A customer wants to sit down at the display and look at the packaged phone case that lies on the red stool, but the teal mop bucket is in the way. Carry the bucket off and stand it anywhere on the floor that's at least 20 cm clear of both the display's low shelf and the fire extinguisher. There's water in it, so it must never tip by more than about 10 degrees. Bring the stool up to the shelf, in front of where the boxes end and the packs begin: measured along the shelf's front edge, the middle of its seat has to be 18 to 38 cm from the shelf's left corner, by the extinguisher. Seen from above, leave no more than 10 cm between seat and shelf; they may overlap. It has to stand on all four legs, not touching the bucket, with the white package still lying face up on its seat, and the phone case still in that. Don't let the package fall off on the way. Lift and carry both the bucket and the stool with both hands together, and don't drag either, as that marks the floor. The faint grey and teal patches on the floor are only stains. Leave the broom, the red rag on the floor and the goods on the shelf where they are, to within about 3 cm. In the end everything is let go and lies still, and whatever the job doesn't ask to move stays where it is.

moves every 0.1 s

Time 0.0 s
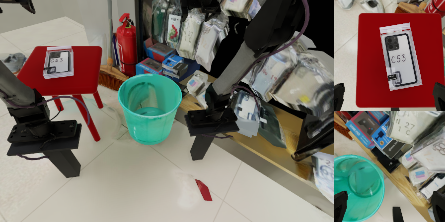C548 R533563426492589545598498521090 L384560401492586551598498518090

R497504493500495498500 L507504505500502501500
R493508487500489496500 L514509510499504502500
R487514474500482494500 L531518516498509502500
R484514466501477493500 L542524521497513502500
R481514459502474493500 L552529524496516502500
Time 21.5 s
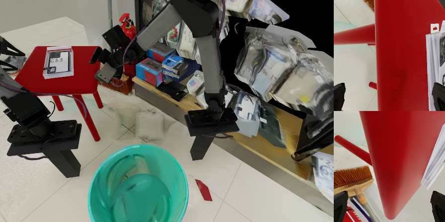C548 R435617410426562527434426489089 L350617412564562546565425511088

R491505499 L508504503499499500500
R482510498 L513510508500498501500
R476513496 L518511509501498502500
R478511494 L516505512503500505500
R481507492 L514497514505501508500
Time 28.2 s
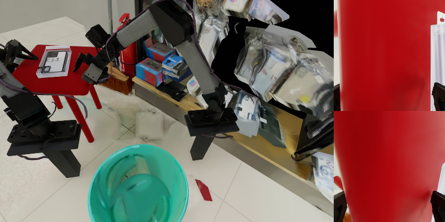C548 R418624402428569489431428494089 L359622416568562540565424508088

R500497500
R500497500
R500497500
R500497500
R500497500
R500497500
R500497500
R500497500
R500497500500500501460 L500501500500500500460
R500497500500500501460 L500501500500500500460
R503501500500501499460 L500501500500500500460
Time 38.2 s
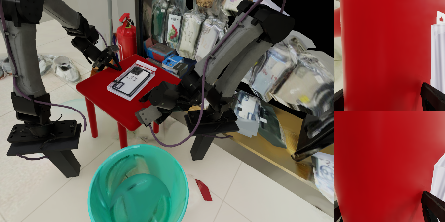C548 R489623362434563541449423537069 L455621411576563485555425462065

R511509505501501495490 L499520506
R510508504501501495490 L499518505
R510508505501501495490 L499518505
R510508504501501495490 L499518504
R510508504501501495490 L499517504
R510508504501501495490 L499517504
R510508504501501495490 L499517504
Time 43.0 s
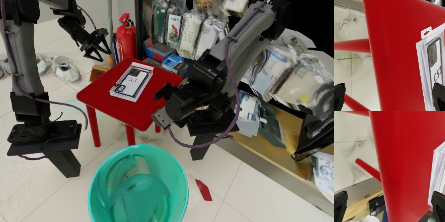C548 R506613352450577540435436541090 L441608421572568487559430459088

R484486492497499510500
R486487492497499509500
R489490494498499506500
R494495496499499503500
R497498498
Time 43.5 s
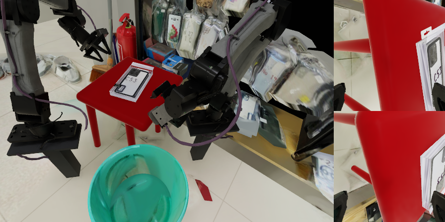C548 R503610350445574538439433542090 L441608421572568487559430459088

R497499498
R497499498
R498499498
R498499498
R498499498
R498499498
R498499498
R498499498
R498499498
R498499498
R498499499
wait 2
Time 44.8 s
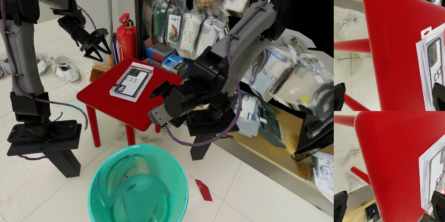C548 R502610350444574538439432542090 L441608421572568487559430459088

hold
hold
hold
hold
hold
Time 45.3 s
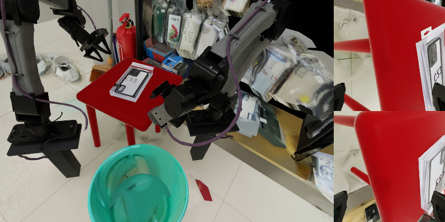C548 R502610350444574538439432542090 L441608421572568487559430459088

hold
hold
hold
hold
hold
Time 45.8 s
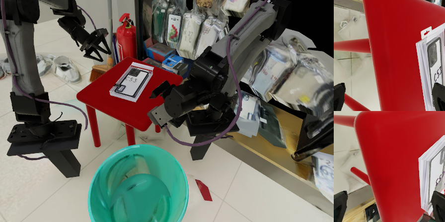C548 R502610350444574538439432542090 L441608421572568487559430459088

hold
hold
hold
hold
hold
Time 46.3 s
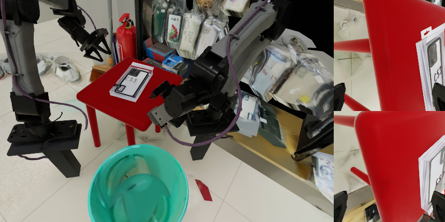C548 R502610350444574538439432542090 L441608421572568487559430459088

done
